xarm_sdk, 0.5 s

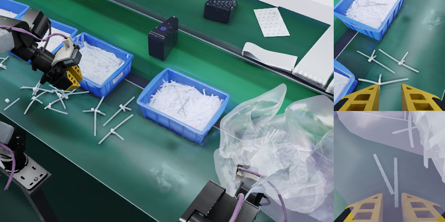R 316 -252 17, 76 30 -58, 35 -94 -2, 16. L 242 260 184, 38 -63 -68, -86 -52 0, 20. Camera -191 -387 932, 51 39 -77, 60 -80 0
right.set_servo_cartesian([315.9, -252.3, 17.0, -178.3, -54.7, 19.3])
right.set_gripper_position(148)
left.set_servo_cartesian([242.2, 260.3, 184.3, 180.0, -47.4, -58.8])
left.set_gripper_position(180)

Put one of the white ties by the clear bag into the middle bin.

right.set_servo_cartesian([310.4, -255.3, 1.8, -178.3, -52.9, 18.8])
right.set_gripper_position(146)
left.set_servo_cartesian([242.1, 260.3, 184.1, 180.0, -47.4, -58.7])
